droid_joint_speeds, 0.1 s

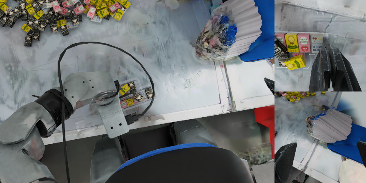R joints 21 -14 -53 -36 -1 40 79, 165 -287 218, 76 29 -58, 35 -93 0, 82. L joints -54 33 -82 20 40 -26 -60, 205 67 27, -9 -1 -100, -12 99 1, 0. Camera 98 24 834, 15 -4 -99, -24 -97 0

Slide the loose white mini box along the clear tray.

[0.00, 0.00, 0.00, 0.00, 0.00, 0.00, 0.00, 0.00, -0.01, -0.05, 0.00, 0.03, -0.01, 0.02, -0.03, 1.00]
